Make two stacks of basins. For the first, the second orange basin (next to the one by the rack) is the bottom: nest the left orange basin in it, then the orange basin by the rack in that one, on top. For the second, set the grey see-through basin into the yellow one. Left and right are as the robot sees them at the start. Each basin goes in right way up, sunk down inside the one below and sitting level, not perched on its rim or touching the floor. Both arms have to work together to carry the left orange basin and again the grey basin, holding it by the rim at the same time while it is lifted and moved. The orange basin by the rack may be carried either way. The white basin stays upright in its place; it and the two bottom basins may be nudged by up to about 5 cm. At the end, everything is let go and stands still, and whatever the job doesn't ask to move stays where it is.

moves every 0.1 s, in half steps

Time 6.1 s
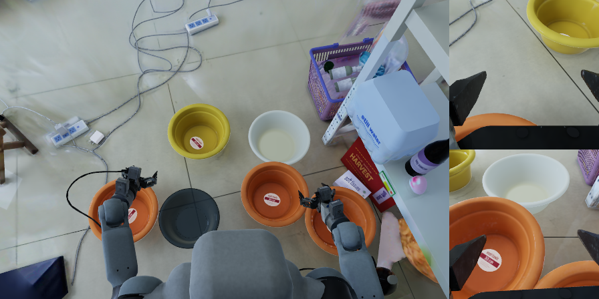C565 R588838365477558578595497530102e611773218 L420840385518558579597500478102e431795237

R484502492498502503500 L504502486499498497500
R468504484496502507500 L508504474498496496500
R440506468494504513488 L515510452494490491488
R424508460491506518488 L521508439492486487488
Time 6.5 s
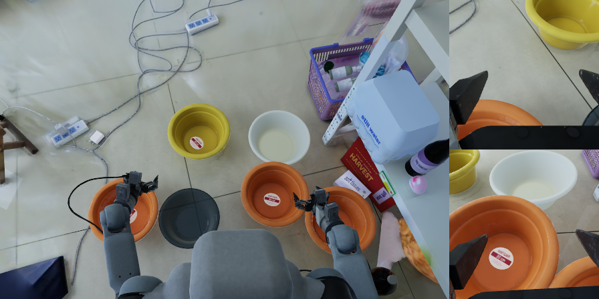C565 R580840360476559577596504527096e607774215 L422841378517560578598495482095e435795232

R406512450487508523482 L525510428488484485482e525492440
R403510451485508526488 L523510424487482484488e519488438
R409508452485508526486e475500476 L523512432485486486486
R425506461487508523491e484496480 L522508440487486484491
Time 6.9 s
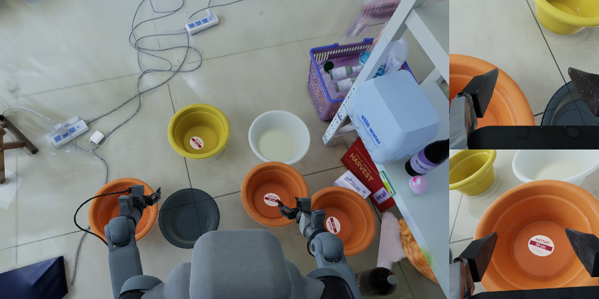C565 R562842351470562573595524519077e598776209 L426844364515565574598481496077e438792220

R428510460487506520488 L516504446489484483488
R427510462486508522491 L519514438485488486492e417448441
R416510457484510528486 L527520429486486481486e452456442
R405512452484512532489e480496482 L529518423487482480490
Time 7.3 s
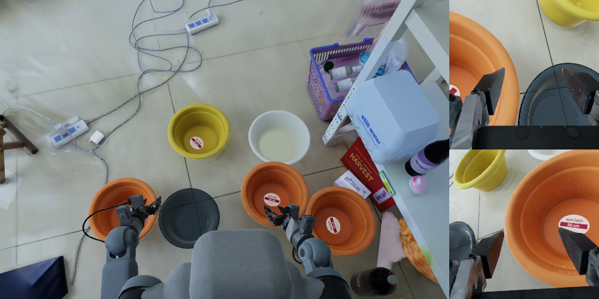C565 R546844343463563568590543509063e590777204 L430846351516570570594468510062e429784208

R393518444479512536493e488492482 L534522412490476475493
R386522437478512538500 L530520410494472472500e549464422
R383524438478514538500 L526526405498470475500e543450416
R383530438476514537500e466498483 L528530406500470478500
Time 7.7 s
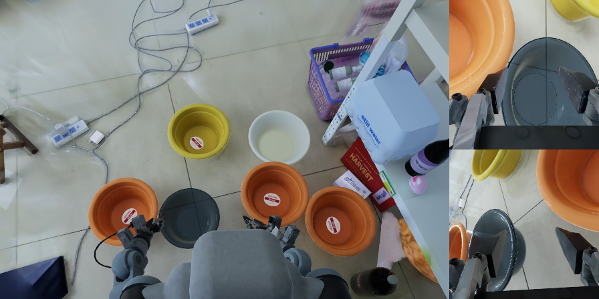C565 R522847331453562563575566492059e581776200 L436851333515569571583452530058e439776193

R387532443478512533500e487498494 L535536406501468479500
R388538441481508528500 L531536413505468484500e547438432
R406540450486506522500 L528542428503476488500e510448452
R423540461489506517500e496510509 L524552437499484490500
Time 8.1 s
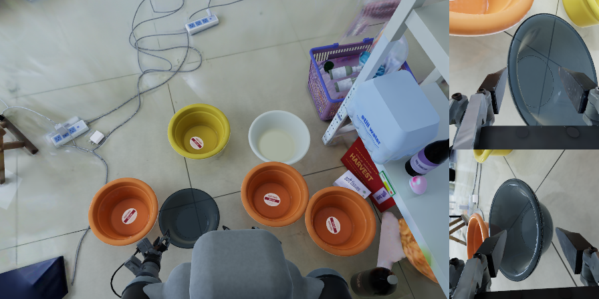C565 R502854321445559560560577479059e577777199 L441857318507564576569442543058e448767182

R454536479493504510500e525514524 L516540468501492496500
R472534489 L511534483e468496501
R489520498 L504516498e460498503
R494506498e511504509 L504508498
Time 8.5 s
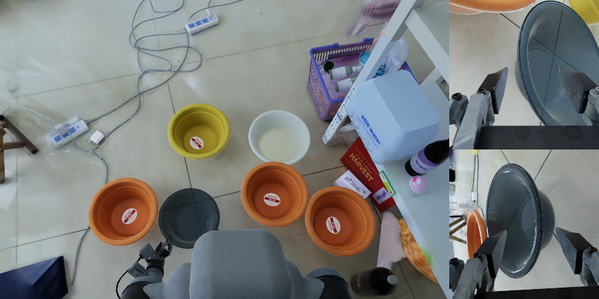C565 R497859319444558559557578477059e579778201 L442862315506564576568442544058e445765181

Re512502508 L503502499
hold
hold
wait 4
R494512506 L501512506
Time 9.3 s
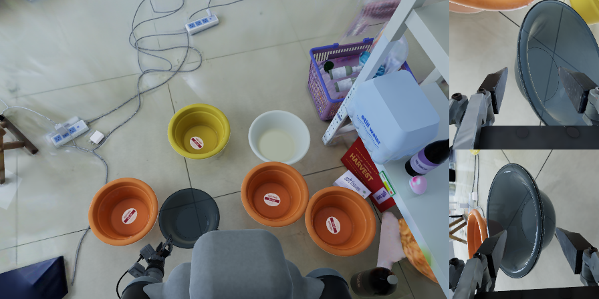C565 R496859319444558559558578477059e580779203 L442863315506564576568441545058e444766182

R489524510 L501526513
R480536516e515526543 L502538523e461524530
R475542520e520532554 L503544528e450528536
R475540520500498500483 L506542528500500500486
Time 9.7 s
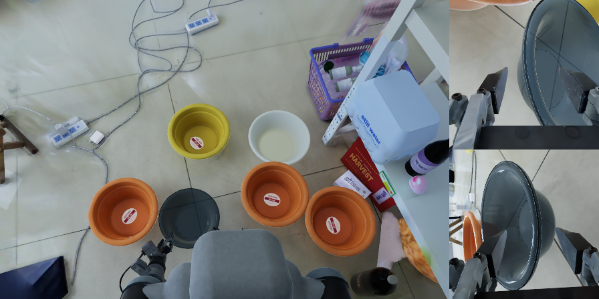C565 R492865323444558559557579477056e582784210 L442870320505564577568441545056e439771187

R476534518499500502483 L507538526498500499486
R483524515500500500473e511518538 L504528519498500499478e475518527
R487518513500500500482e521516540 L502520516500500500485e469510522
R492512505498498499462 L503512507500502500460
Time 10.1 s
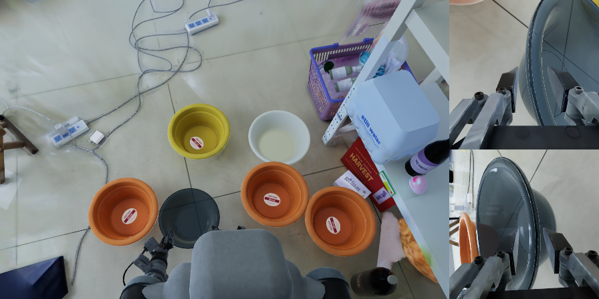C565 R489870326444558559557579477024e583787217 L443875324505564576567441545027e435774192

R496504499498498499470 L503504502500500500466
R499500497500500500483 L500500500500500500479
L499502497500500500491
L499502497500500500491
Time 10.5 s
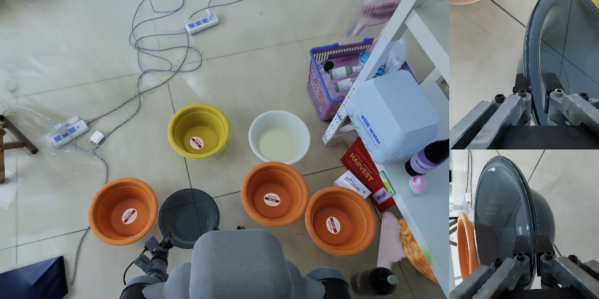C565 R489870326444559559557578476004e583787217 L443875325506564577567441544009e435775192

L499504497499500502491
L499504497
L499504497
L499502497
L499502497
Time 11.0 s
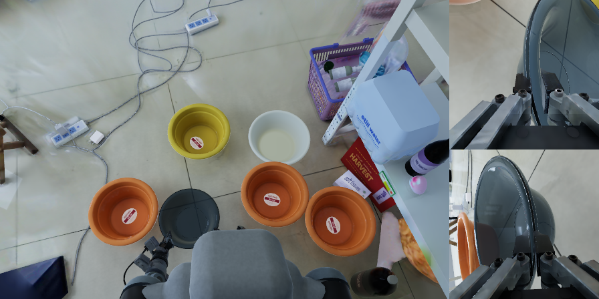C565 R489870326444559559557578476004e583787217 L443875325505564577568441544009e435774192

L499502497
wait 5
R499484502 L501486498
R501466503 L501468498
R501438513e528494504 L502440511
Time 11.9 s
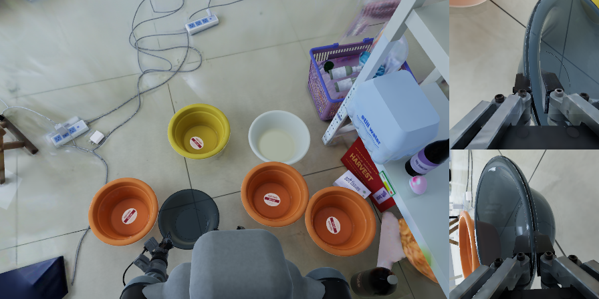C565 R489867325444559558557578475004e584787216 L443872324505565576568442546009e435773191

R500418522e533494507 L503420521e471476486
R499398545 L502398544e468484498
R500390562 L503388564503504499491
R504398593504504501496 L506396597506504499491
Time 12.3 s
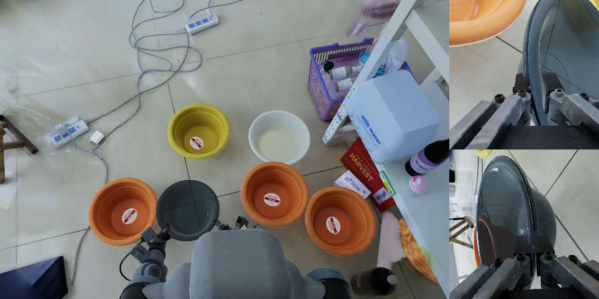C565 R489850333444560557558578475004e587787220 L443855332505566575568443546010e430772192

R505412613504506501497 L508410620506506499491
R508436627504506501497e492536595 L511434634506506499491
R508452634504504501497e499534612 L510448638507506500491
R508470634504504501497 L511468636504504498491
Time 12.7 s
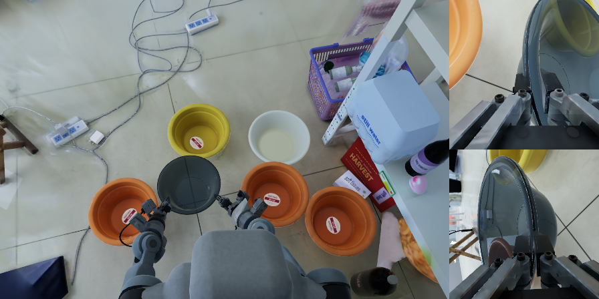C565 R490839357446559560556578474004e584794237 L443844357507565576569442543010e429784210

R509480633 L512478635502504497491
R512488632501504498497e489514615 L514486636504506498491
R511490634501506498497e495506621 L514488639503506499491
R509492633501506498497 L514492636501506498491e481518638
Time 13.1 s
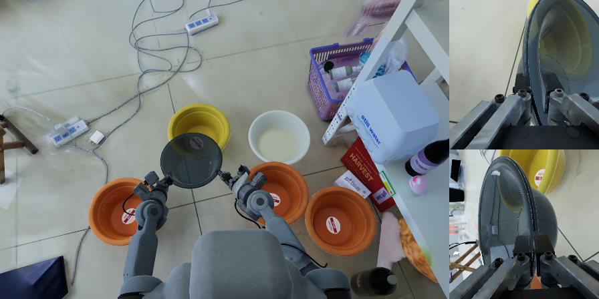C565 R491836382447558562555579473004e580796259 L445841384509565576570442541009e429793236

R510496631 L514494636501506498491e477506638
R510498631501504498497 L513496633501506498491
R510498631501506498497e491474616 L514498636501506498491
R510500624e496468612 L513500626
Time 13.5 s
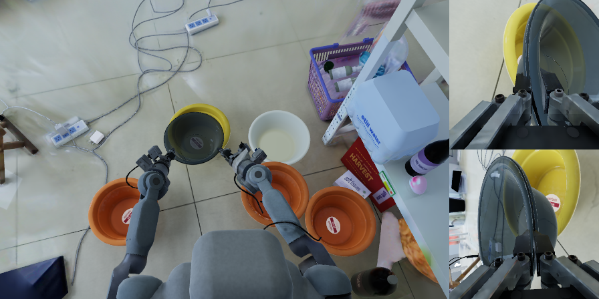C565 R492836407449559563555579471004e576794280 L446841411511564576571441539009e427793262

R510500619501504498497 L514500617498506499491e495472621
R509502596 L512502594e489466600
R507500581 L510500580
R509500556e504470555 L513502554
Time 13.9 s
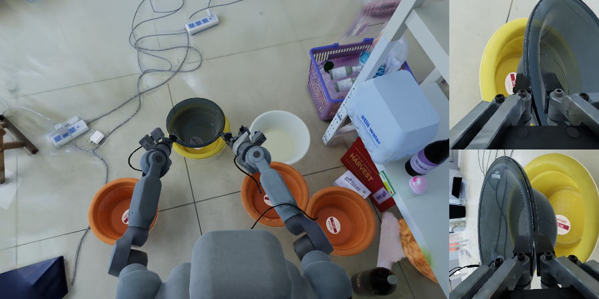C565 R493837423450559564555578471004e572789294 L446841427512565575572442538009e427788280

R507498540e515474543 L511500538501504498491
R505496522 L508500520e488486518
R504496512 L507498507e488492507
R503494507 L507496500
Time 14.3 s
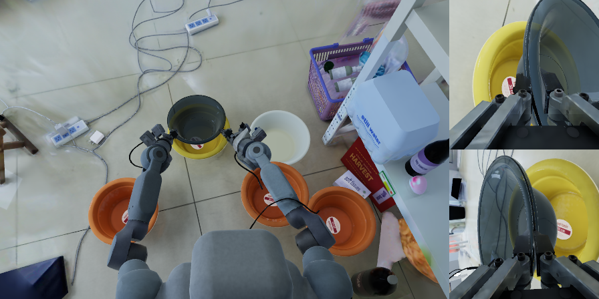C565 R493837427450559564555578470004e574786299 L447842432513565575572442538009e427786285

R503494507 L509494501
R503494507 L509494501
R503492507 L509496501
R503494507 L509496501
R503494507 L507496500
R502496504 L507498500
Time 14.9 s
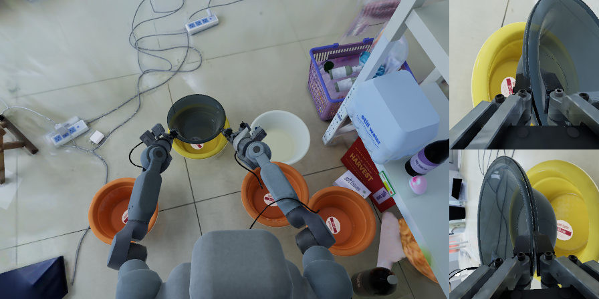C565 R493837428450559564555578470004e574785300 L447841432513565575572442537009e427786285

L506500499
L506502499
L504502501
L503502499
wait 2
R499514502 L503516499
R501532503 L504532501
R502558501 L503560499
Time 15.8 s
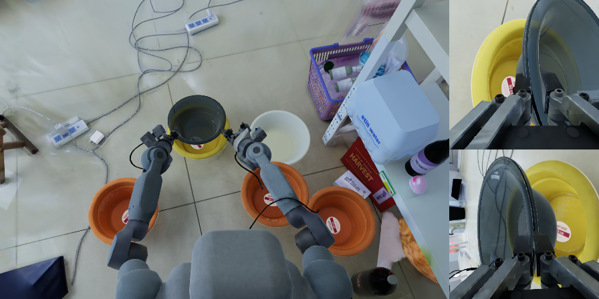C565 R494841429450558564555579471004e573785300 L447845433514564576572441536009e427786286

R502574501 L504576501
R501578498e495492516 L503580499
R501572498e495488518 L501574498
R501558498 L501560498
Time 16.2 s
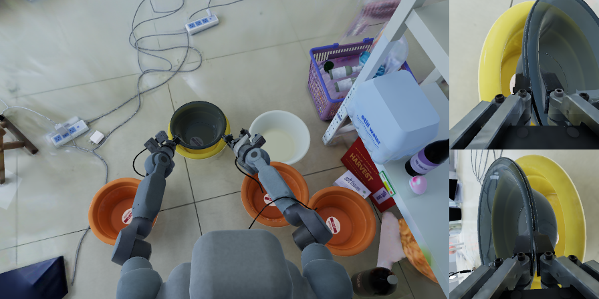C565 R494854429451558565554579471004e571784303 L448859433515564575572441536009e430785289

R499550497 L499552497
R498538499 L498538499
R498530499 L499530502
R497512501500502500514 L501516503500498500514
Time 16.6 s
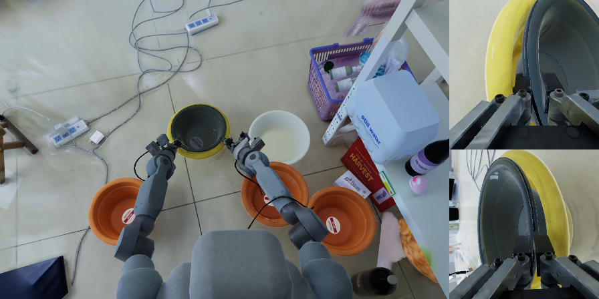C565 R495861429451558565554579470005e569783305 L448866433515564575572441536010e432785291

R494502501500502500513e510492511 L503506502500498500513e494494506
R491500496500500500510e511492509 L499500502500498500510e491494503
R501512491 L483496503
R503516488 L480494506
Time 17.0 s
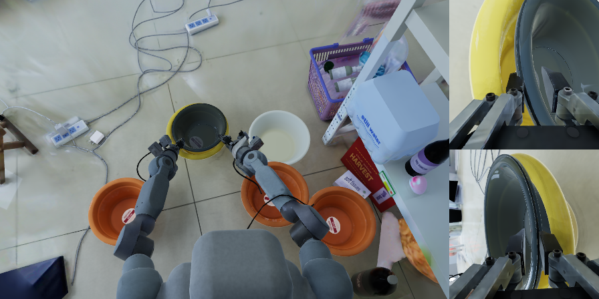C565 R493859431451557566553580471016e569782306 L451867432516565574572441536020e432784292

R505516489 L481494507
R505516489 L481494507
R505516489 L481494507
R505514492 L484496506
